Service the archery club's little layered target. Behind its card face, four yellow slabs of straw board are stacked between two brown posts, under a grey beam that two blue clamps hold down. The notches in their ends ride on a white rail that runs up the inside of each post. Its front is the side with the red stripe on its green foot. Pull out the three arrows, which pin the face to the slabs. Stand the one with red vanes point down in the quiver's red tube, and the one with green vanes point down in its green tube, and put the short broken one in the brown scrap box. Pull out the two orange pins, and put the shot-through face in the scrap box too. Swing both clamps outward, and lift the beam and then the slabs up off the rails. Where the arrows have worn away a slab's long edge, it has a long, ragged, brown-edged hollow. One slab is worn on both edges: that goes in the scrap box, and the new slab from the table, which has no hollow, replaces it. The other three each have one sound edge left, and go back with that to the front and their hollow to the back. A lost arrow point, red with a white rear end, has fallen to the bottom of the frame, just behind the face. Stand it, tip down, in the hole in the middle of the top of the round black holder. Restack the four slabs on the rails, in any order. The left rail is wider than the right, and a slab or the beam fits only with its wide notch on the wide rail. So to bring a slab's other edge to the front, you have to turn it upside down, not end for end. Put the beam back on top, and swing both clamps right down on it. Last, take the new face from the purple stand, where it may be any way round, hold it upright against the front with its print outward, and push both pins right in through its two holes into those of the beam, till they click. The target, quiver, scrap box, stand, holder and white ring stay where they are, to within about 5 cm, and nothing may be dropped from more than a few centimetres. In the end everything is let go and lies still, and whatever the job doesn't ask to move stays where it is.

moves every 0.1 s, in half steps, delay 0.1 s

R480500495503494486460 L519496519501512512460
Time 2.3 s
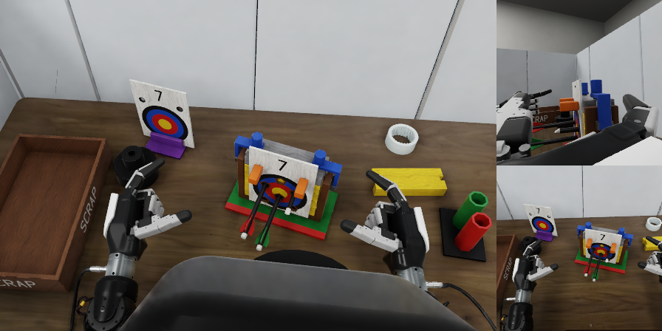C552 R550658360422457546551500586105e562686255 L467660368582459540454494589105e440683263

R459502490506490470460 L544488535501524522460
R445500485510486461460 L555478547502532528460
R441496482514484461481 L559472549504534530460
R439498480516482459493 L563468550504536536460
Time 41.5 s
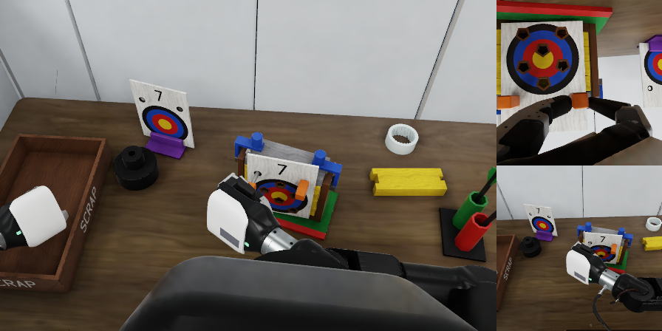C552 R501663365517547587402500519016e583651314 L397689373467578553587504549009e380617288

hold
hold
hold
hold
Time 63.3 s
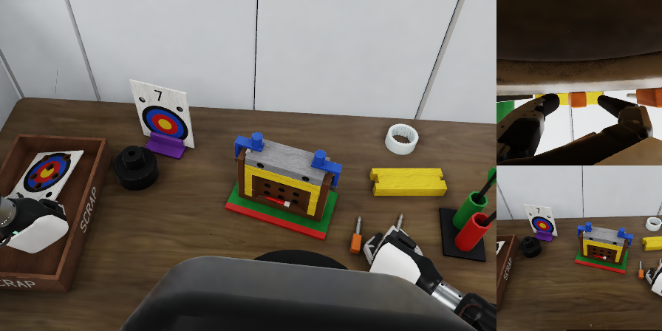C552 R574695358521547586403499524043e616659261 L394683375458546578543586472031e396588312

R483394509495502512500 L508448467500494494500
R469386516491502523500 L513428489499486490500
R451384525491500523500 L545432515503478480500e493464476
R446390527491498521500 L572444524502474474500e499476490
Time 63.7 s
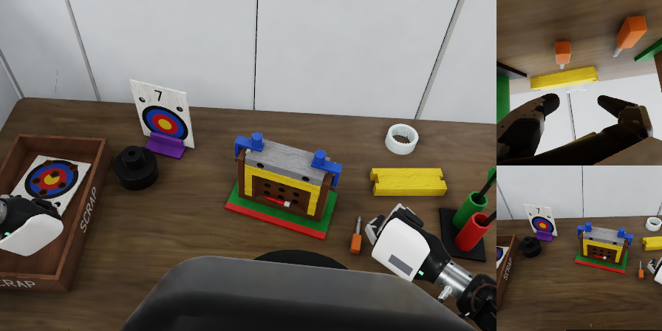C552 R571680359518553583404492526043e620654263 L394676370456549576547584473031e394582308

R438394534491500515500 L598460524498472468500
R434394538491500511500e502454594 L610464525496474466500
R422398543492502506500e493446611 L622466527496476466500
R419402545494502498500 L626468524494476466500
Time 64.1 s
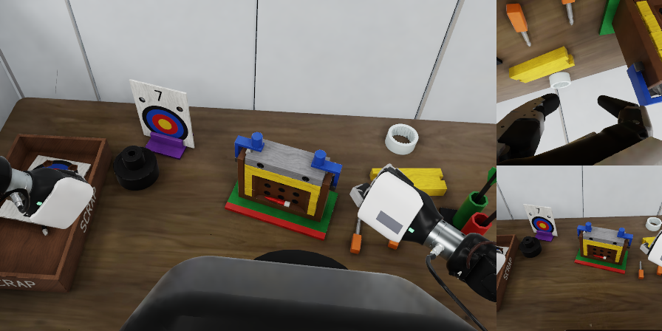C552 R559661366512565575406482530043e619649278 L411666375452560564570570487031e396578308

R411416546493504490500 L628470522490476467500
R397424544493502486500 L628470522490478467500e551480541
R402454534492498474500e438428630 L625468520490478469500e557476541
R413476525492494466500e443412614 L623466521490480473500
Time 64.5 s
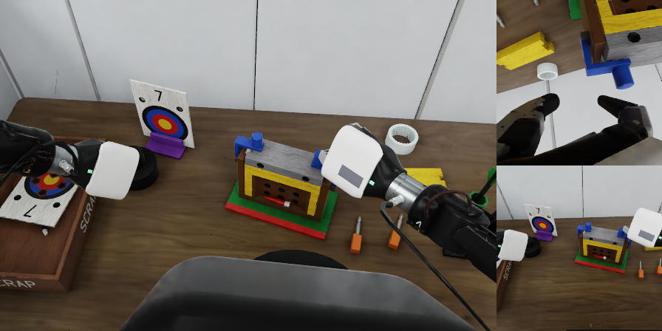C552 R547649373518570569408488537043e613642297 L432661379457574551586552497031e401576313

R453488517496494474500 L621466517488480473500
R481488511501498490500 L623464517486480471500
R496496502 L625462514486480471500
R502504500e510466505 L623462515486478471500
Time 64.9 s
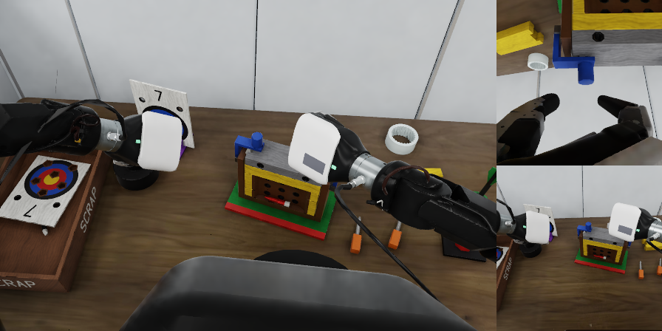C552 R535645376525569568406502533043e606631312 L454655382466586537594533508031e410574320

R502504498e512460507 L623462513484478471500
L623462515484478471500e562494530
L623464517484478473500e564498532
L621466517484480475500
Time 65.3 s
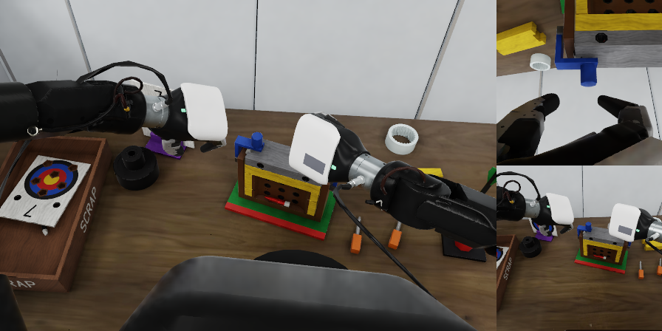C552 R536646377527569567406503534043e607627312 L476649385481596521596514523031e420574325

Re506474504 L619476515482478475500
Re506472504 L617484517480476475500
L575494509487488487500
L532498504496498496500
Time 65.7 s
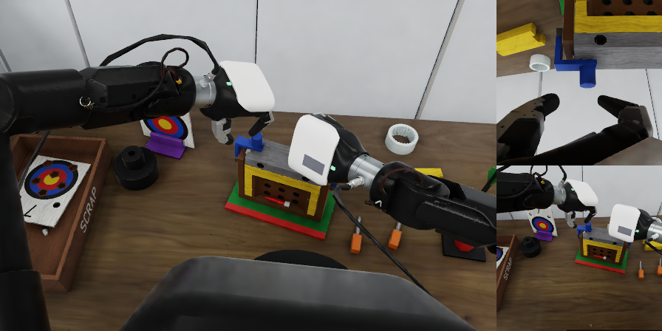C552 R536646376527569567406503534044e608625313 L497644388496600507592501539031e432575331

L506502500
hold
hold
hold
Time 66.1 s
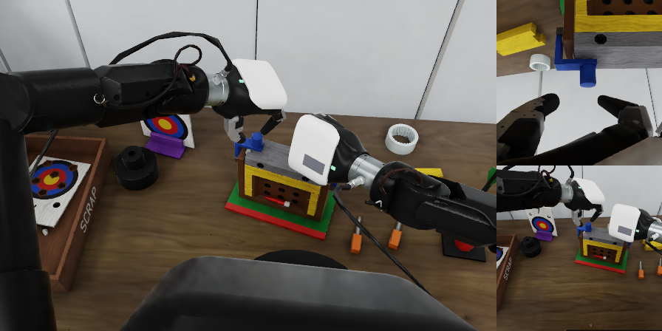C552 R536646376527569567406503534044e608624313 L503643389498600506592500539031e435576332

hold
hold
R500500500500500500514 L498502500500500500528
R500500500500500500514 L498500500500500500528
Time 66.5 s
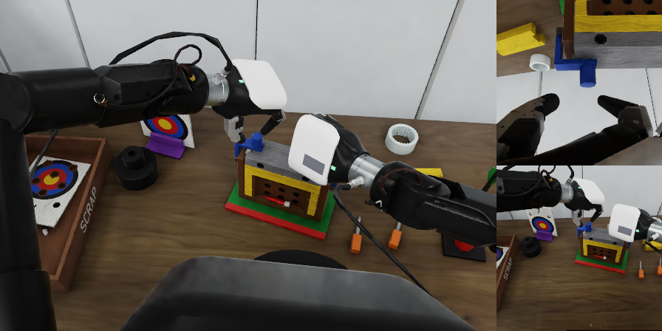C552 R536646376527569567406503534044e608624313 L503643388498600505592500539031e435576332

R500500500500500500509 L500500500500500500516
R500500500500500500505 L500500500500500498505
hold
hold
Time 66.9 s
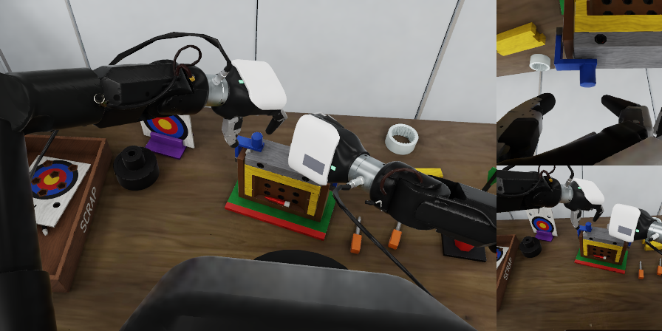C552 R536646376527569567406503534054e608624313 L502644388498600505592500539055e435576332

hold
R500524502 L502520498
R502546502 L500542498
R518542495496498500500 L484540503498496500500
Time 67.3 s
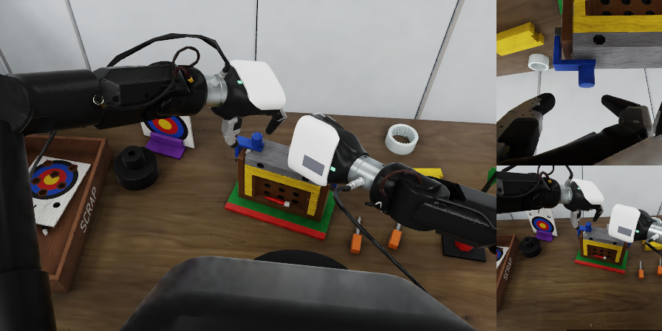C552 R536647376526568568406502534054e608624312 L502645389499600506592498540055e434577332

R533526486494500500500 L470526504496494500500
R551498485494502500500 L459498513492490498500
R559482482492502500500 L447484517490484497500
R563480482492500500500 L433486524488480497500
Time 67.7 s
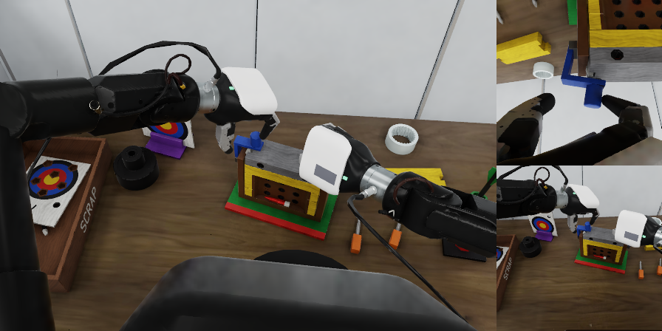C552 R541650374524572565406502533054e613624308 L499647389501600502590498543055e432580332

R567484482494500500500 L429494524488478497500
R567496482494502500500 L429506524488478495500e457522491
R567508480492502500500e543464451 L431516520488480495500e459530492
R561522478490502501500e537470454 L441526516488482493500
